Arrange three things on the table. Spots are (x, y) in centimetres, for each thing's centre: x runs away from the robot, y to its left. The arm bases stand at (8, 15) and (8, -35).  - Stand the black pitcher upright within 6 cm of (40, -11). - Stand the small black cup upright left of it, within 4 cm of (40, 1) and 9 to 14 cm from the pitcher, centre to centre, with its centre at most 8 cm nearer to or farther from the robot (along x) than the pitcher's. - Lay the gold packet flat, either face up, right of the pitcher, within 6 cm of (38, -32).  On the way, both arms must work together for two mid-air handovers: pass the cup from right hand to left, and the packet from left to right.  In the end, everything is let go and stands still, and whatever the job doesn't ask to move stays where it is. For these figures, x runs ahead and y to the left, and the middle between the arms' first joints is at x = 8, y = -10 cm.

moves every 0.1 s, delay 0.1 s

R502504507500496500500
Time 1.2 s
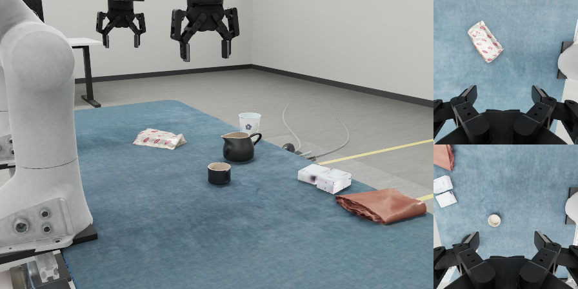C517 R494527495501600502412502453085e389444437 L428531604496600498413496451085e327444546

R504508513500492500500
R510517527500484500500
R514522536499478500500
R517529548499472500500
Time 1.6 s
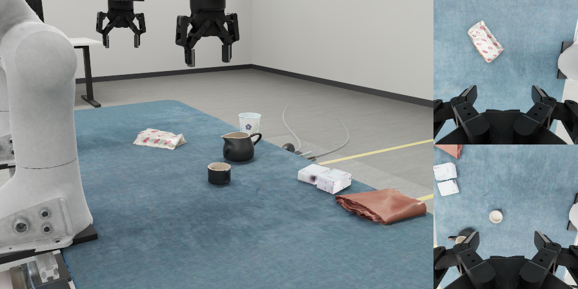C517 R495530500501600502419502442085e393442438 L428531604496600498413496451085e327444546

R519532552499468500500
R520534551500469500500
R519533548499470501500
R518535547499469500500
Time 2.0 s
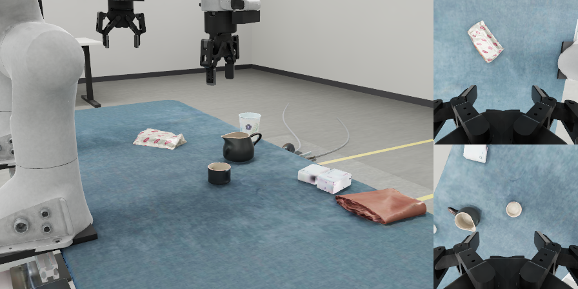C517 R502545523500600501457501410085e416437452 L428531604496600498413496451085e327444546

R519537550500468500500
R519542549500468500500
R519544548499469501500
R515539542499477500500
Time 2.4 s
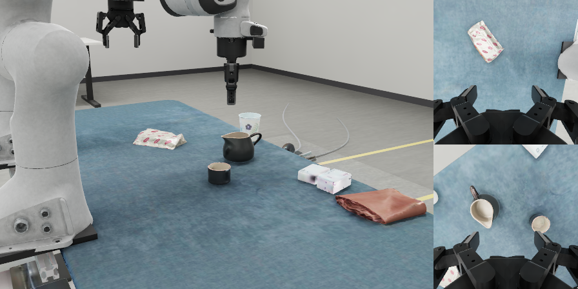C517 R509561542500600500503500400085e434439469 L428531604496600498413496451085e327444546

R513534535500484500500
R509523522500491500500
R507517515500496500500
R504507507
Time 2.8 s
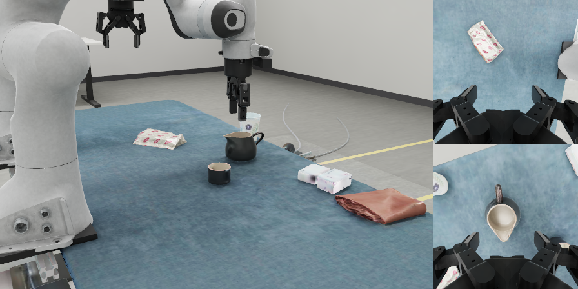C517 R513573554500600500523500403085e446446482 L428531604496600498413496451085e327444546

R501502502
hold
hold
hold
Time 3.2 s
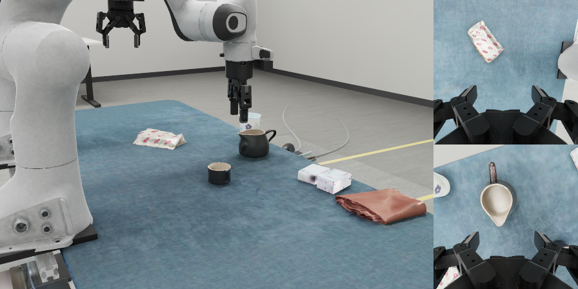C517 R514575556500600500524500403085e447447484 L428531604496600498413496451085e327444546

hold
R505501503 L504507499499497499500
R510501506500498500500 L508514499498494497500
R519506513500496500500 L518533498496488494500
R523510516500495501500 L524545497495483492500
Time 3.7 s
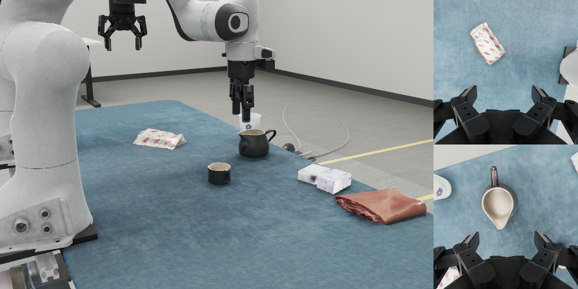C517 R516575558501600500526500403085e449448485 L430535603500600496416498445085e330443548

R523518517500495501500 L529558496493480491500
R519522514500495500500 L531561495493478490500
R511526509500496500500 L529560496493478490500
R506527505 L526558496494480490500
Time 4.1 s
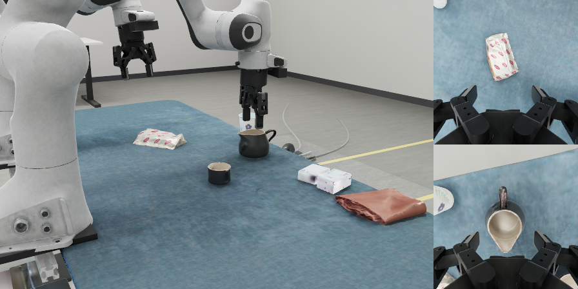C517 R524582563500600500533500405085e456455491 L441558602515598489437501423085e343438556

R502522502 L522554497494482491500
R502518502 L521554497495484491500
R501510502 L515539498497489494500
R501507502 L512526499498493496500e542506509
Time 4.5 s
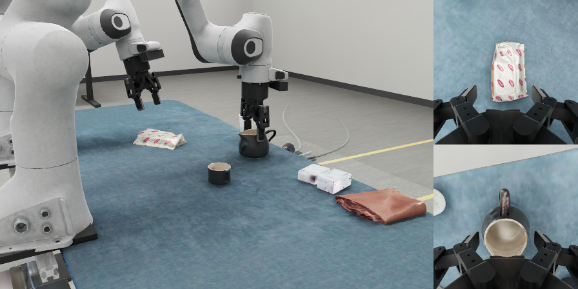C517 R525591564500600500534500406085e459459494 L448579600528595487457500410085e364437568

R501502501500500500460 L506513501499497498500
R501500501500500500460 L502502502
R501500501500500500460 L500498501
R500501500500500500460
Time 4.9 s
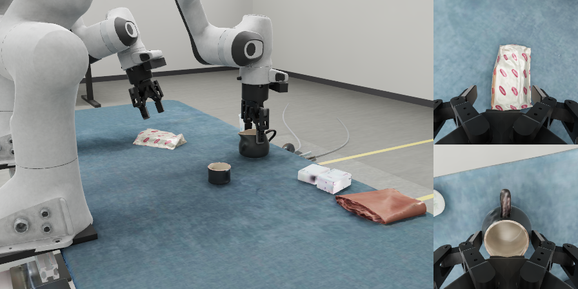C517 R525591564500600500534500406075e460459494 L451583601532594487462500408085e374438570

R500501501500500500460
R500501501500500500460
hold
R500497500 L500505500
R499494500 L500510499
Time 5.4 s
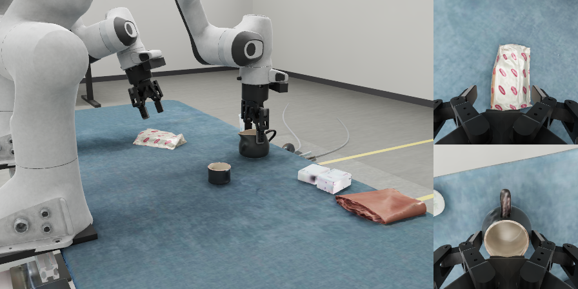C517 R525591564500600500534500406075e460459494 L450583600532594487462500408085e373438570

R489485497500501500490 L500521499
R479476495500503500490 L501527499
R462474490500506500490 L501529499
R454478488500509500490 L501527498501499500500
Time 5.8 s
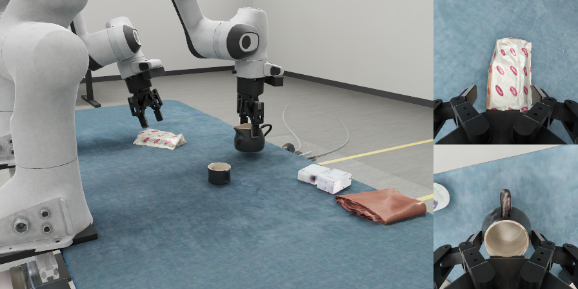C517 R520585563500600500530500405075e455455491 L450592600531594486461499408085e383441571

R444487485500513500490 L501520498
R441490485501516499490 L499517498
R440494484500516499490 L500510499
R443496485500516500490 L500506499
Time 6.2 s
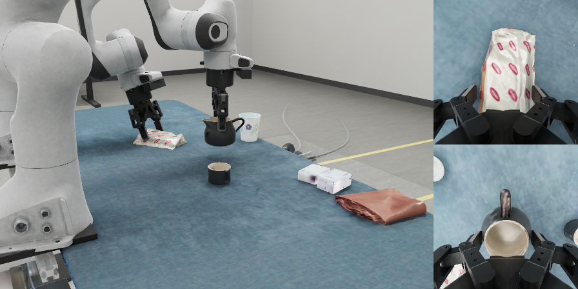C517 R497580557500600499511499401075e443445484 L450600599531594487462500408085e393445572

R445500485501516500490 L500502500500500500460
R442503485501517500490 L500499500500499500460
R443508485501515499490 L500499501500499500460
R448511487500513499490 L500499501500500500460
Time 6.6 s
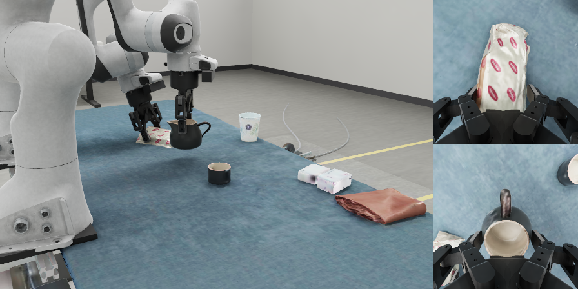C517 R474581551500600499487499401075e433440477 L450601598531594487462500407066e394445572

R464516491501510500490 L499500500500500500460
R473519492500507500490 L499500500500500500460
R488516497501504500490 L499501500500500500460
R494513499 L499501500500500500460
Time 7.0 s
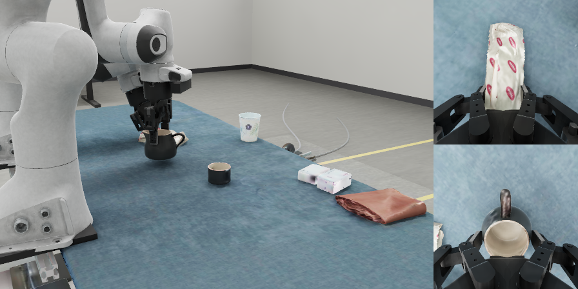C517 R459588547500600499475499403075e429440476 L450600599532594487462500407046e394445572

R501507501 L499501500500500500460
R501505500
R501502501
R501501500
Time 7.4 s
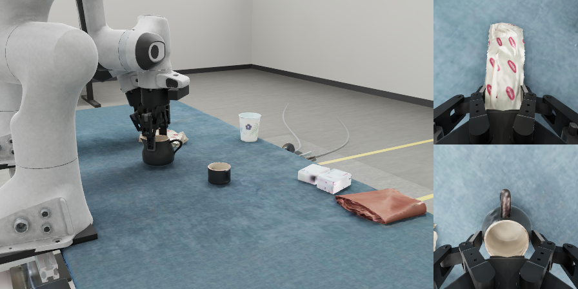C517 R458591547500600499474499403075e431441479 L450600599532594487462500407046e394445572

hold
hold
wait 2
R501500500500500500514 L500496500
R500499500500500500510 L500491500
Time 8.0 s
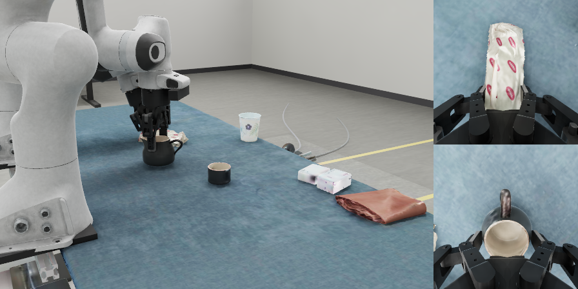C517 R459591547500600500474500403075e431441479 L450601599532594487462500407046e393445572

R500497500500500500510 L501476498500502500490
R500494500500500500506 L504462496500504500490
R501483498501502501500 L508453490500510500490
R501474496501505502500 L510453484500514500490
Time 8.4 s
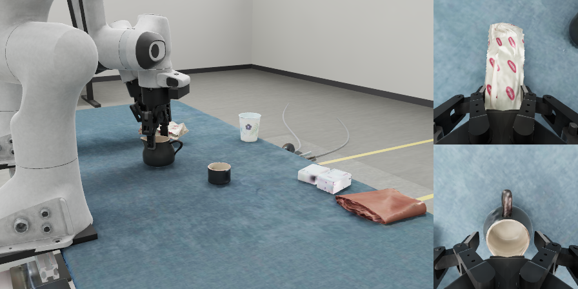C517 R459589548500600500473500404085e430440477 L451591597531594486457500410046e383441570

R505462491503511505500 L516459476500518500490
R509457487505516508500 L521464471500520500490
R518455486508520511500 L526474465500520501490
R522456486509523513500 L530478464500520500490
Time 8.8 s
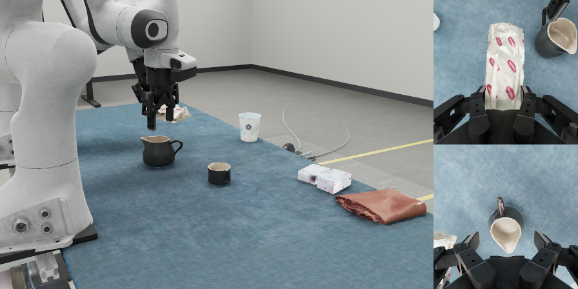C517 R462576545495600505459503409085e423437465 L456577588527594478437500422046e367437567

R531461493510526514500 L531486461500519500490
R538464499511528514500 L532490461500518500490
R539475505509524512500 L530495464500513500490
R534485508507519510500 L529496466500508500490
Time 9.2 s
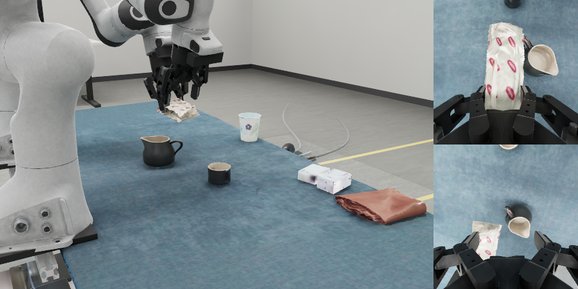C517 R475559542483595524426504432085e419436453 L468571572519594472417500444046e371437566

R522495510505513507500 L519498477500504499490
R515498509504508505500 L514498485
R505499504502503502500 L506497496
R501499502 L504497498
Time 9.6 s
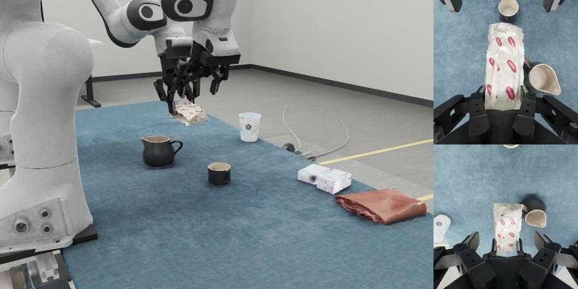C517 R486555545479591536413500450085e423436456 L476571562517594470413499451046e377439565

L502498499
L502498499
L502497499
L502497499
L502498499
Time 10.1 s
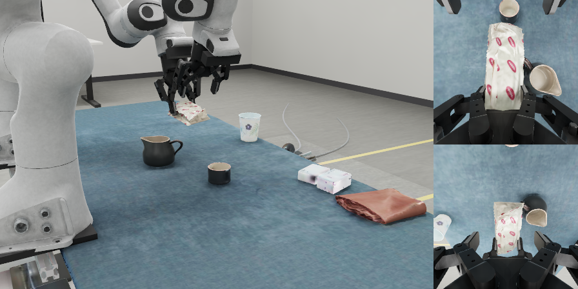C517 R486555545479591536413500450085e423436456 L476571562517594470413500450046e377439565

hold
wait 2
R499503501500500500491
R498507502500500500491
R497516506500500500493
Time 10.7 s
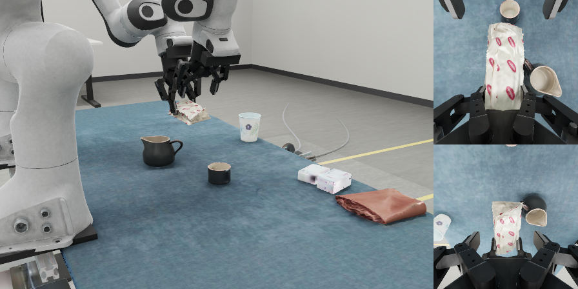C517 R486556545479591537413500450079e424436457 L477570562517594470413500450045e377439564

R496522509
R495526511
R495525511
R496520509
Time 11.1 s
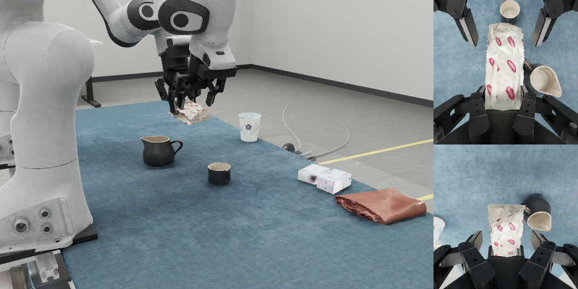C517 R484563548479591536413499450076e427437462 L477570561517594470413500450045e377439564

R497516507
R499509505500500500460
R500505504500500500460
R501502503500500500460
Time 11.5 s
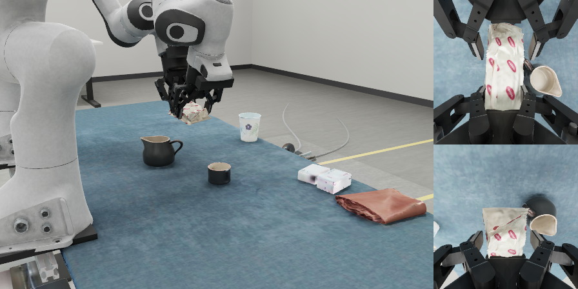C517 R482570550479591536413499450073e430438467 L477570561517594470413500450045e377439564

R500501501500500500460
R500501500500500500460
R500501500500500500460
R500501500500500500460
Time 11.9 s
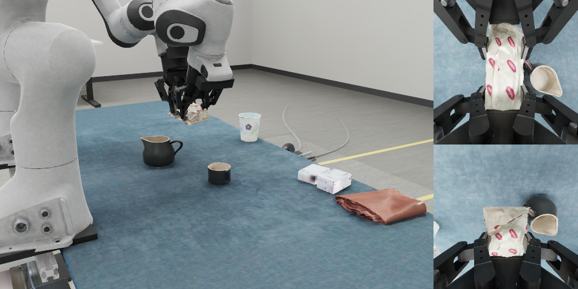C517 R482570551478591536413499450046e431438468 L477570562517594470413500450045e377439564

R500501500500500500460
L500498500500500500540
L500498500500500500540
L499495501500500500540
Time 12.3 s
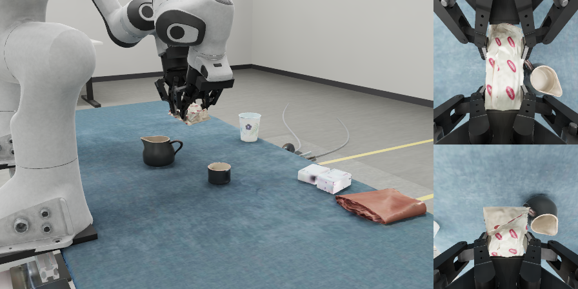C517 R482570551478591536413499450046e431438468 L477570562517594470413500450045e377439564

L498493503501499500531
R504499495 L495486506501500501522
R506499489 L492479508500500501513
R510500469 L486470513
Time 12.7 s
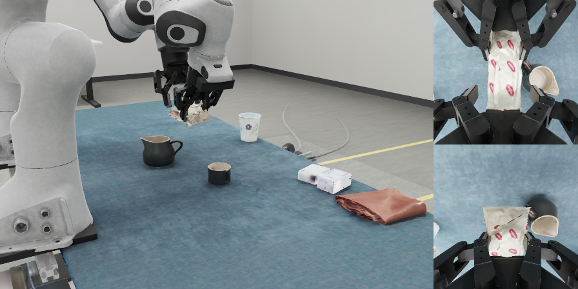C517 R483571550479591536413500450046e431438467 L476565562518594470413500450083e372438564

R512501454 L481469517
R510503440 L471474521
R507505436 L467479523
R500513432 L464487524
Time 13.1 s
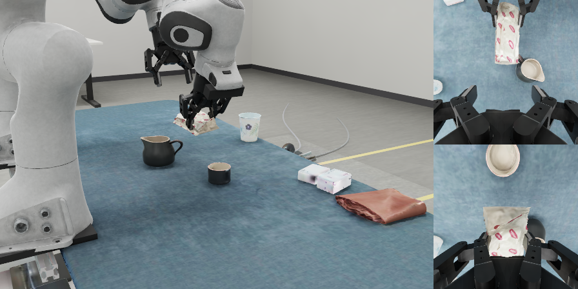C517 R488573531479591536413499451046e429437461 L469552569517594470413500450085e357436564

R496518430 L466490524
R492528438 L475496517
R491535448 L484499511
R493540465 L494502503
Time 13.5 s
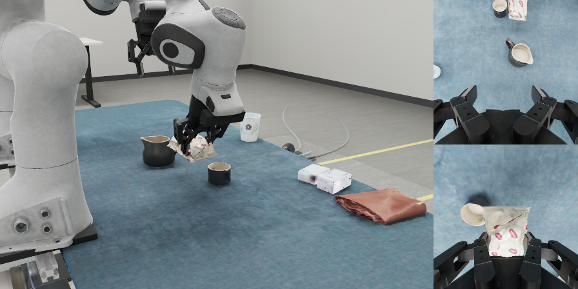C517 R486580506478591536413499450046e427437454 L457548577517594470414500450085e344437562

R495542475 L498502501
R499532490 L499502501
R501523498 L499502501
R502511503 L499502501
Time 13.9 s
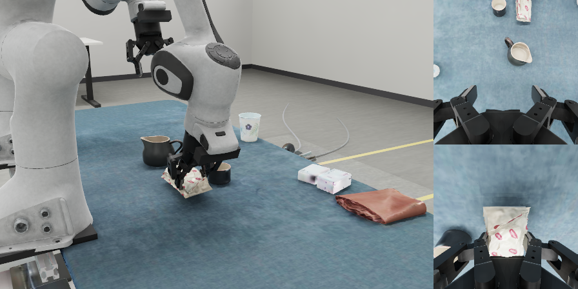C517 R484597494478591536413499450046e440440464 L456548577517594470413500450085e343438562

R501507502 L499502501
R500504500 L499502501
R501502501
hold
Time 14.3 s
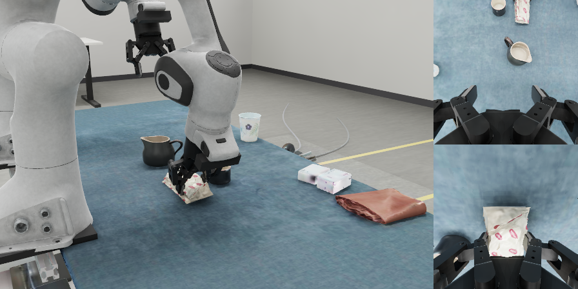C517 R484600495478591536413499450046e444441468 L456548577517594470413500450085e343438562

hold
hold
hold
R500499500500500500539
R500499500500500500539
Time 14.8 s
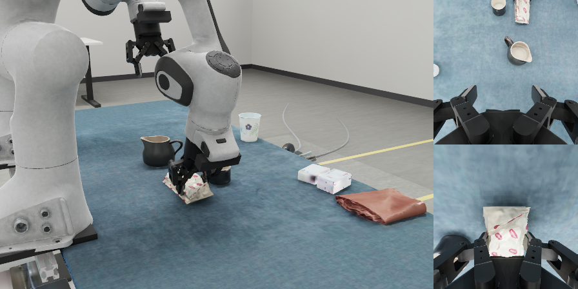C517 R484600495478591536413499450046e444441468 L456548578517594470413500450085e344437562

R500498500500500500539
R500497500500500500532
R500493500500500500523
R499491500500500500514
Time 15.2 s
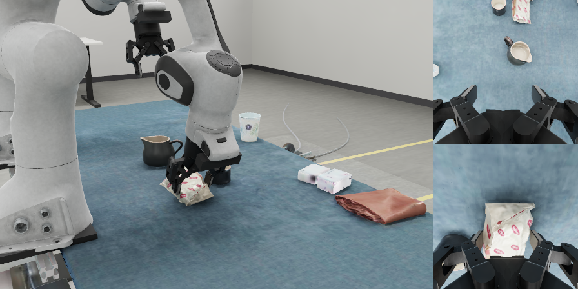C517 R484599495479591536413499450071e444441468 L456548578517594470413500450085e344437562

R499484500500498499460
R499479499499496499460
R502474501498489496460
R503473502497482494460
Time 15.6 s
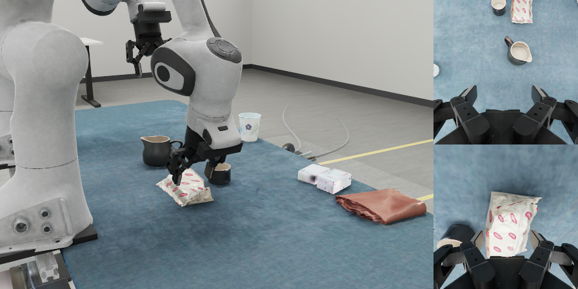C517 R485593495479591534416501445068e437439461 L456549578517594470413500450085e344437562

R506478505495477492466
R508483506494474491476
R511486509494472490486
R513486510494471490500
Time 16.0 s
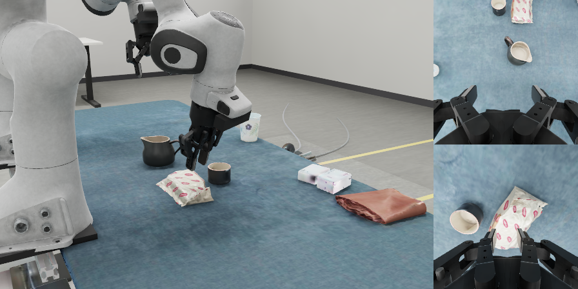C517 R488584498481596521442506419031e429437455 L456549578517594470413500450085e344437562

R514488510494471490500
R514491509494472490500
R516494510495473490500
R517497511495472490500
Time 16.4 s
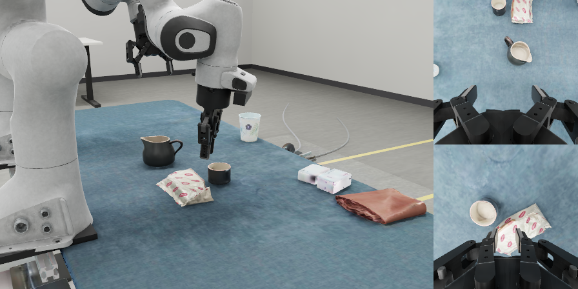C517 R494580503490599507482505402029e428437456 L456549578517594470413500450085e344437562

R516501511495478492500
R514503510496485494500
R510503507498492497500
R506503504499496499500
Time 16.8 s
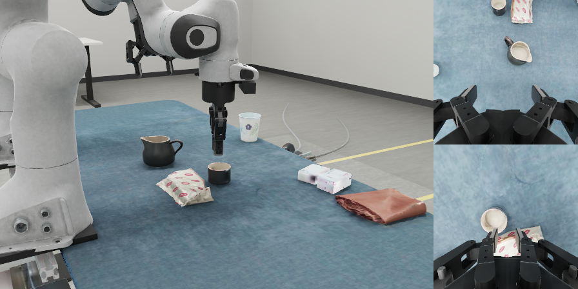C517 R499580507499600500510500400029e430437460 L456549578517594470413500450085e344437562

R502502501
hold
hold
hold
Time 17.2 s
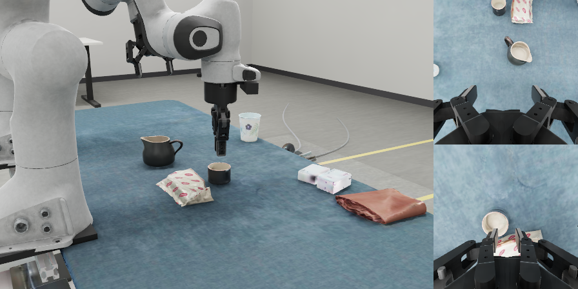C517 R501580508500600499513499401029e432437461 L456549578517594470413500450085e344437562

R500504500
R500509500
R500519499
R500526499
R501528499
R501526500
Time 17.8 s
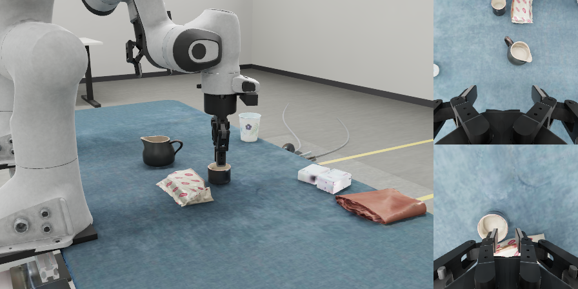C517 R501587507500600499513499401029e436439466 L456549578517594470413500450085e344437562

R501520500
R500517501
R500511501501500500471
R501508501501500500471
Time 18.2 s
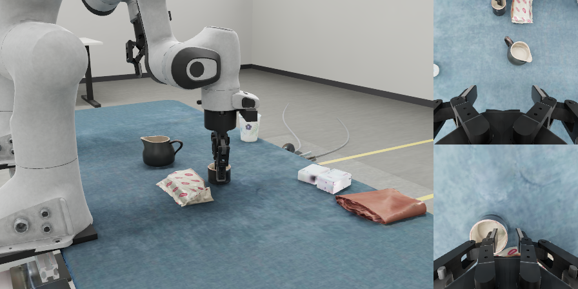C517 R501596507500600499513499401027e444442473 L456549578517594470413500450085e344437562

R501503500500501500474
R500501500500501500484
R500500500500500500493
R500500500500500500494
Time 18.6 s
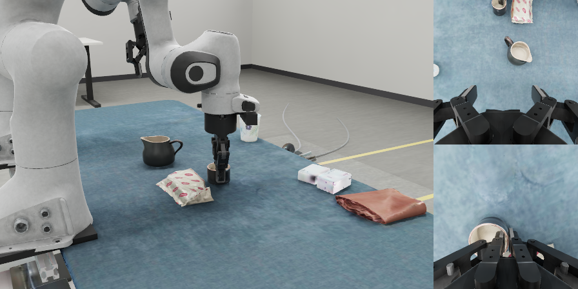C517 R501598507500600500513500401006e445443474 L456549578517594470413500450085e344437562

R500500500500500500494
R500495500500500500494 L499501500499500499492
R500491500 L498502501497501499492
R497475503 L495505502494502497495
R493463506 L494506502491503496500
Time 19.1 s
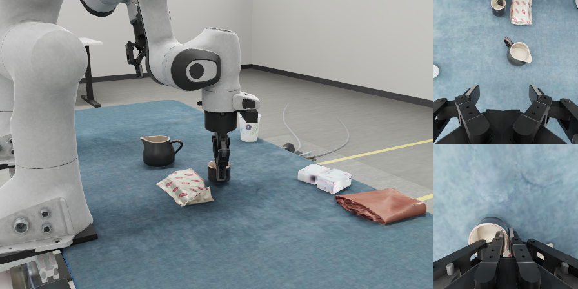C517 R501595508500600500513500401006e442442472 L456549578518593467413500451077e344437563

R483453517500499500494 L492508502489503495500
R475453524500498500494 L492508502488503495500
R465462536499496500494 L492508502488503494500
R461470541499495500494 L492508502488503494500
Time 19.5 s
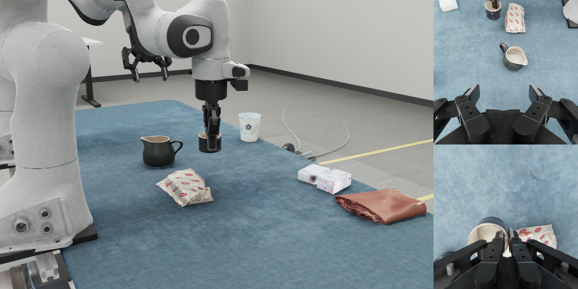C517 R494578516500600500515500401006e429437461 L452552579523585453411499454077e345437567

R460481544499495501494 L493508502489503495500
R462485543500495501494 L493507502489504495500
R461490545500495501494 L494506502489504495500
R457492548500495500494 L493506503488503494500
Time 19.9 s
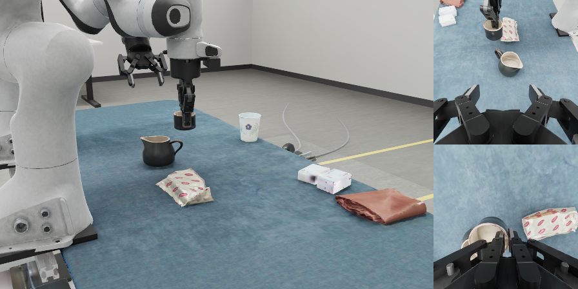C517 R478570534500600500523500403006e422436459 L449556580526575439409498459077e350437570

R455495551500495500494 L493508503488503494500
R457497551500495500494 L493508503488503494500
R462499546499496501494 L494507503489504495500
R464500542499496501494 L494505503489503495500
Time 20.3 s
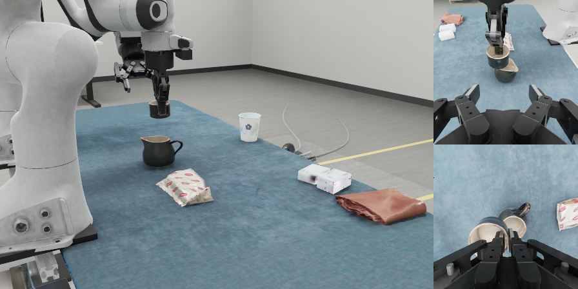C517 R462568552501600500530500405006e422437464 L446559581528563428407499462077e357437574

R476500529 L496503502492502497500
R485500518 L498502501495501498500
R496500505
R499500502 L500498499
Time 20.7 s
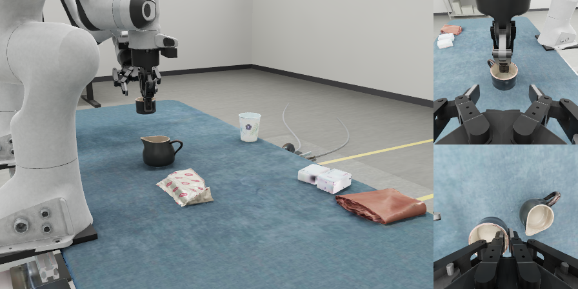C517 R450568565500600500534500406006e423438472 L444561582529554421406499466077e367438577

hold
hold
hold
hold
L501501497
